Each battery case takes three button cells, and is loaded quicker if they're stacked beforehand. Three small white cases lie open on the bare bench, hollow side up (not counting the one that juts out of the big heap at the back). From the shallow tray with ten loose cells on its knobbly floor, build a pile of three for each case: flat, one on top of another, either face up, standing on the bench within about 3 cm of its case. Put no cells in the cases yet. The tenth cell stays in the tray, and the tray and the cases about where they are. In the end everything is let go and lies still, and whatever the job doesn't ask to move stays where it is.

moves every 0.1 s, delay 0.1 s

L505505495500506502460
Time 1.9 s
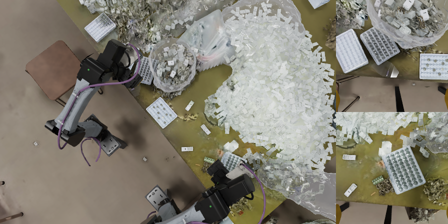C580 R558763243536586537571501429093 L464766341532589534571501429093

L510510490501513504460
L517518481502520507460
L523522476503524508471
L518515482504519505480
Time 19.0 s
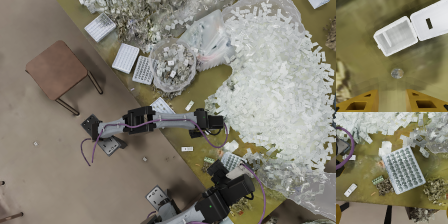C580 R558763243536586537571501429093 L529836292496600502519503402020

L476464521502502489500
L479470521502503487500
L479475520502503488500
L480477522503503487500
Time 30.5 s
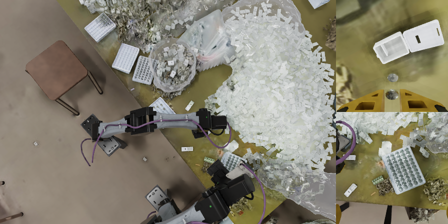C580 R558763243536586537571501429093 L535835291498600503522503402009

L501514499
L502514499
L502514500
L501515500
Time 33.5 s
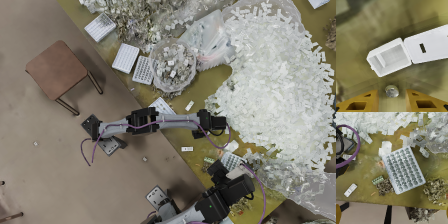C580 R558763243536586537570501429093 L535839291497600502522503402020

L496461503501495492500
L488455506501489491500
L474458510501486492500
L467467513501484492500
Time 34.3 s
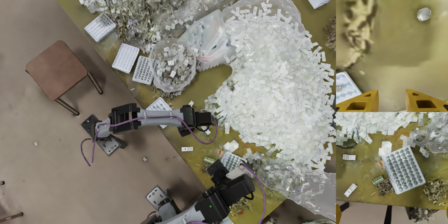C580 R558763243536586537570501429093 L518829294498600502538502408020

L471488518501485490500
L480485516502487490500
L483487516502487489500
L480492516502487489500
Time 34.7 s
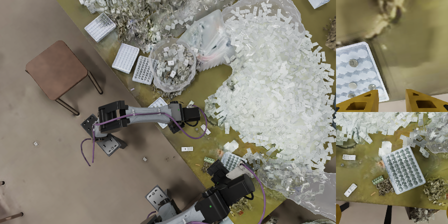C580 R558763243536586537570501429093 L507828297500600502549502413020

L471496517502486491500
L479494516502488491500
L487495514502489490500
L491498512502489490500
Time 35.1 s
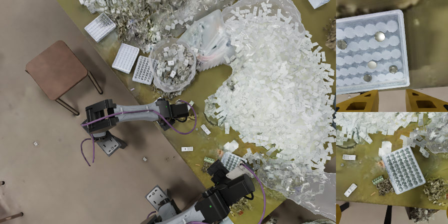C580 R558763243536586537570501429093 L496829300501600502558501419020

L490500512502489491500
L492499511502490491500
L498497509502493491500
L503498509502495492500
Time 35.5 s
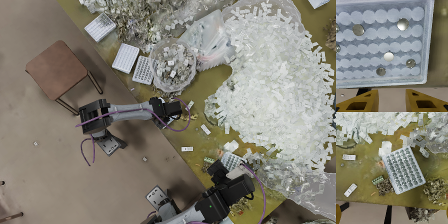C580 R558763243536586537570501429093 L490831301501600502565501424020

L506500508502496494500
L506502508502497495500
L504505508501497497500
L503508508501498498500
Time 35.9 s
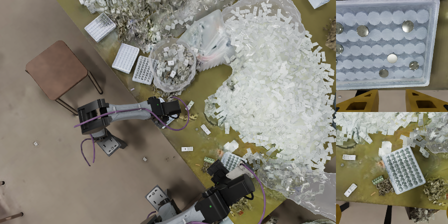C580 R558763243536586537570501429093 L491831302503600503566500425020

L502510508
L502509507
L502507506
L502505506
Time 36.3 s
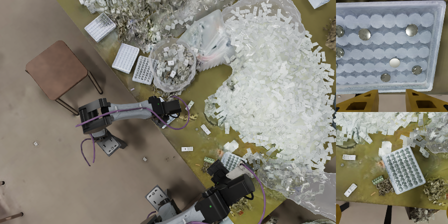C580 R558763243536586537570501429093 L491832303502600502567500425020

L502505505
L502505505
L502505505
L501504504
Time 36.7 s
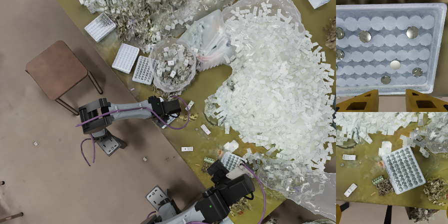C580 R558763243536586537570501429093 L491833304503600503567500426020

L502502503
L502500501
hold
hold
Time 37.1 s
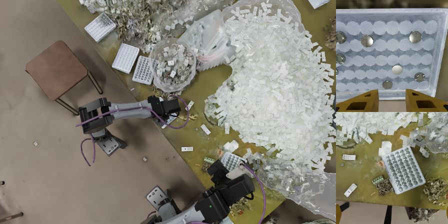C580 R558763243536586537570501429093 L491834304504600503568499426020

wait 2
L498504500499500503500
L497507500499500504500
L497510501499500505500
L499507501499500503500
L499506502499500503500
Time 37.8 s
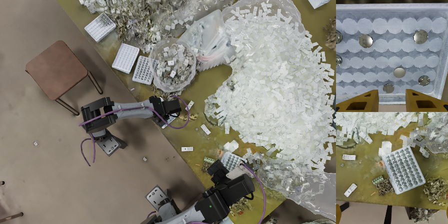C580 R558763243536586537570501429093 L490837304500600502568501426020

L499505501
L500505501499501502500
L500503500
L500503500499500502500
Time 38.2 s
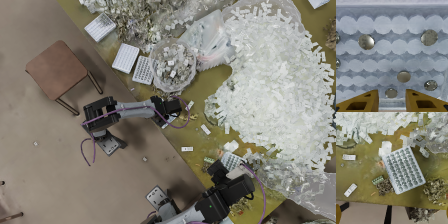C580 R558763243536586537570501429093 L489839304498600501567502426020

hold
hold
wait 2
L501500500500500501495
L501500500500500501495
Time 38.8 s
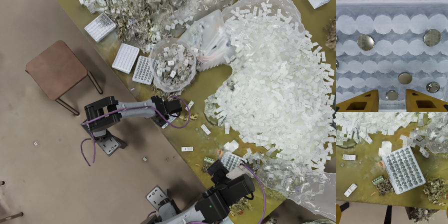C580 R558763243536586537570501429093 L490839304497600501567503426018

L500500500500500501492
L498500500500500501493
L498500499500500501494
L497500499500500501495
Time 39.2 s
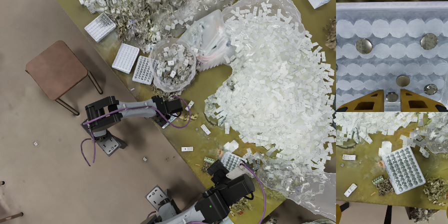C580 R558763243536586537570501429093 L490839304497600501567503426010

L497500499500500501495
L497500499500500501495
L497500499500500501506
L500492500501500498500
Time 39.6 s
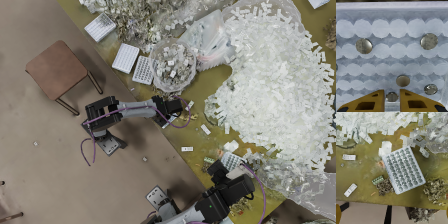C580 R558763243536586537570501429093 L490839304497600501567503426009

L503484501502500494500
L504476501502500492500
L504469501503500490500
L512465498503505492500
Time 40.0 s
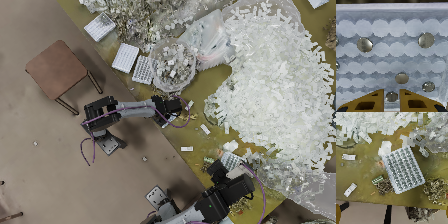C580 R558763243536586537570501429093 L491836304500600502567501426009

L519466495502511495500
L532471492501514497500
L542477487501517498500
L543487483501517501500
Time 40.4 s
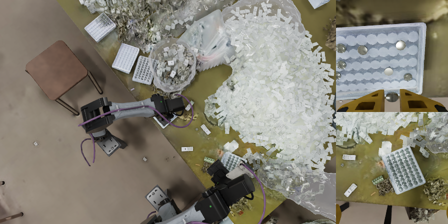C580 R558763243536586537570501429093 L500827304506600503561499421009

L527493486500513502500
L527493487500512501500
L530493487501513501500
L542493484501515500500
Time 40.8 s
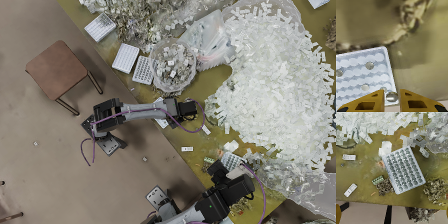C580 R558763243536586537570501429093 L510827301503600503552501414009

L533495485501513500500
L530496486501513500500
L531497486500513501500
L539498485501514501500
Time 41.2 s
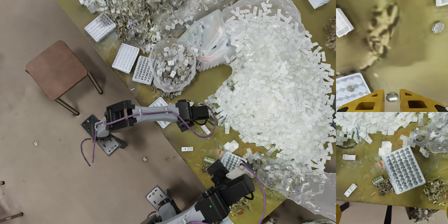C580 R558763243536586537570501429093 L520827298503600502543501410009

L532499486501513501500
L523501486500513501500
L517502488500512502500
L518502489500512501500
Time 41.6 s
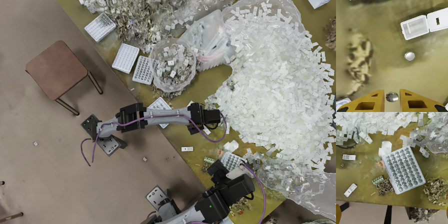C580 R558763243536586537570501429093 L530828295503600502533501405009

L518503489500511501500
L511501489500509501500
L506502490500506501500
L502504491500505501500
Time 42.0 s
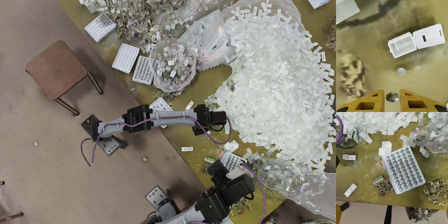C580 R558763243536586537570501429093 L535830294501600502525502403009

L502506492500504501500
L503507492500503501500
L503508492500503501500
L504508491
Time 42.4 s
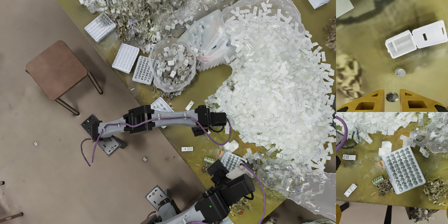C580 R558763243536586537570501429093 L534833293498600502524502403009

L504504492
L505501493
L505500493
L505500493
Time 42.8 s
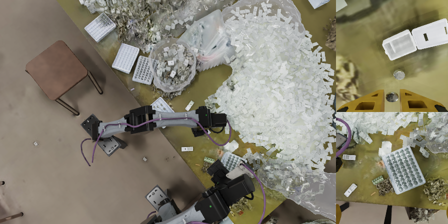C580 R558763243536586537570501429093 L534834293497600502524502403009

L505500494
L505500494
L505500495
L505500497
L504500499
L504499501
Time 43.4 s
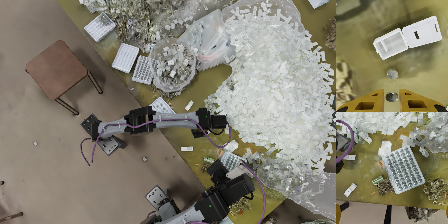C580 R558763243536586537570501429093 L534834291497600502522503403009

L505499501
L504498501
L503499500
hold
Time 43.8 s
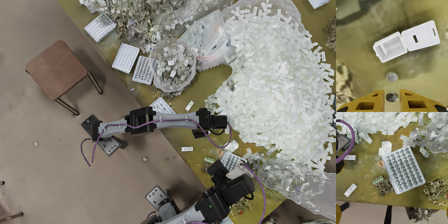C580 R558763243536586537570501429093 L535834291499600502522502402009

hold
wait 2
L500504500
L500506500
L500509500500500501500
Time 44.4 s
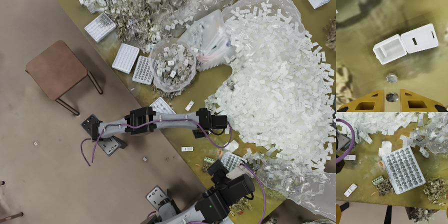C580 R558763243536586537570501429093 L536834291500600502522502402009

L499511500
L498513500
L498511499500500503500
L498509499
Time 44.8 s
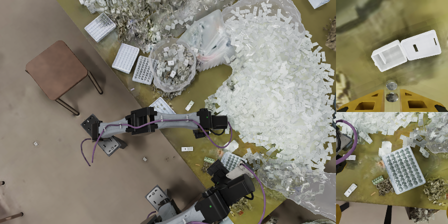C580 R558763243536586537570501429093 L536836291499600502522502402009

L498508499
L498505499
hold
hold
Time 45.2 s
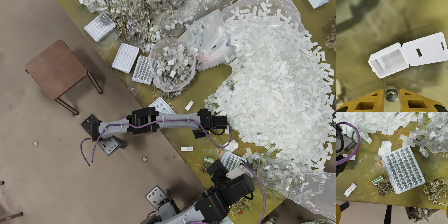C580 R558763243536586537570501429093 L536838291498600502522502402009

hold
hold
L499500500500500500514
L499500500500500500511
L499500500500500500506
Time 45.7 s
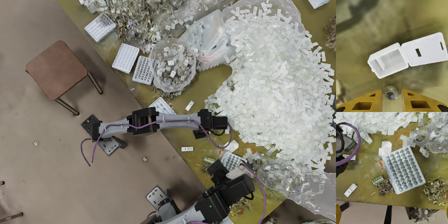C580 R558763243536586537570501429093 L536838291498600502522502402017

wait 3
L501492500500500498500
L502484500500500496500
L502476500500500495500
L502469500500500494500
L493464503501498494500
L485459507501497493500
L472461512501496493500
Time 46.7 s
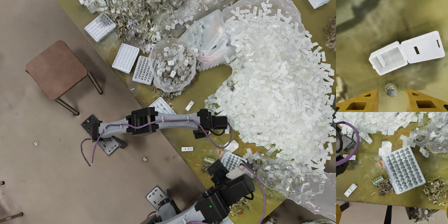C580 R558763243536586537570501429093 L535836291499600502522502402020

L467466517501495493500
L467473519501495493500
L467479524501494493500
L467483525502495492500
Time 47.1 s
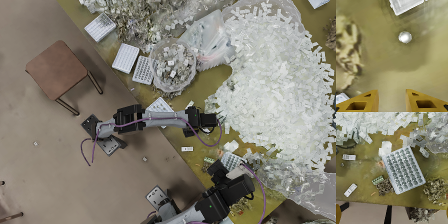C580 R558763243536586537570501429093 L521830293500600502525502403020

L467485523502496492500
L467486522502496492500
L468488523502496492500
L469490522502496492500
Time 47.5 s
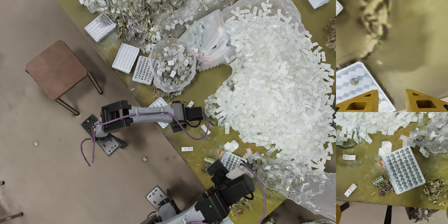C580 R558763243536586537570501429093 L508830298501600502529502404020

L480490518502498493500
L486493515502498493500
L489496513502498493500
L485498513502498494500
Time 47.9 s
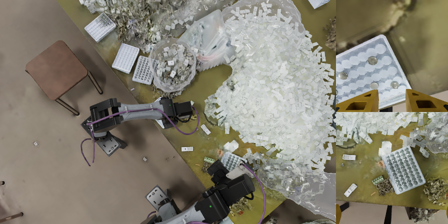C580 R558763243536586537570501429093 L501831302503600503531502405020

L487496512502498494500
L494496511502498495500
L500497510502499495500
L501498509501499497500
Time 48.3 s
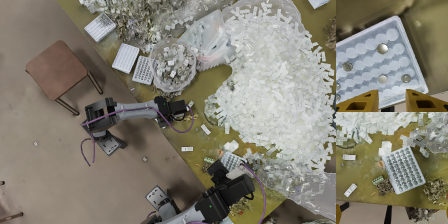C580 R558763243536586537570501429093 L497832303503600503532502405020

L499501509
L498503509500499500500
L497506508
L497505507
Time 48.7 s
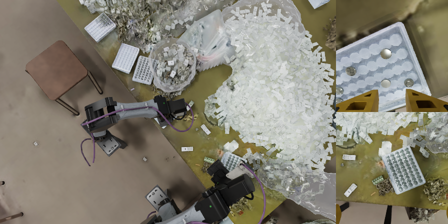C580 R558763243536586537570501429093 L497833304504600504532502405020

L497505506
L496503505
L496503505
L496503505
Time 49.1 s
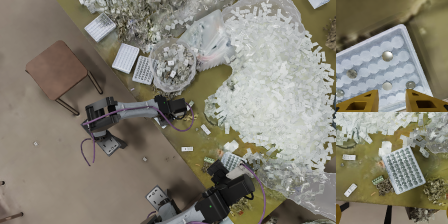C580 R558763243536586537570501429093 L498833305505600504532502405020

L496503505
L496502504
L498502502
hold
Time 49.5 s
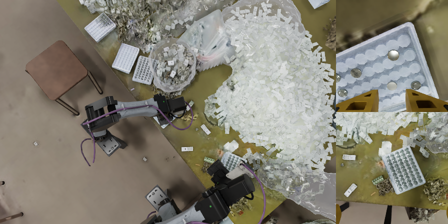C580 R558763243536586537570501429093 L496834306504600504533502406020

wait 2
L499504499499500502500
L497508498499500504500
L497510497499500504500
L498507498499500503500
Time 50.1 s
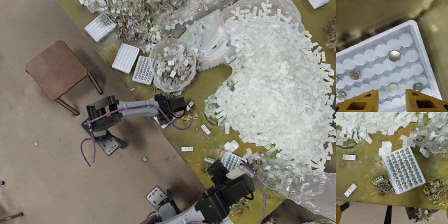C580 R558763243536586537570501429093 L496836306501600503533502406020

L499505498499500502500
L498506498499500503500
L499506498
L499505498
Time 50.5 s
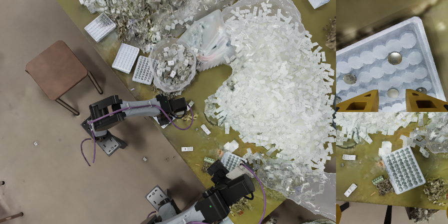C580 R558763243536586537570501429093 L495839306498600502533502406020

L500502498500500501500
L500501498
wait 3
L500501498
L500501498
L500501499500499501495
L500501499500499501495
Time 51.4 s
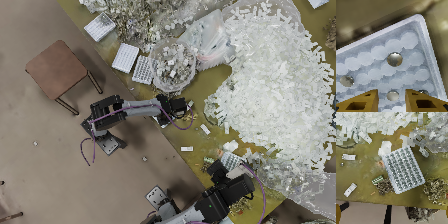C580 R558763243536586537570501429093 L495839305498600502533502406018

L499501500500499501492
L499501500500499501493
L499501500500499501494
L499501500500499501495
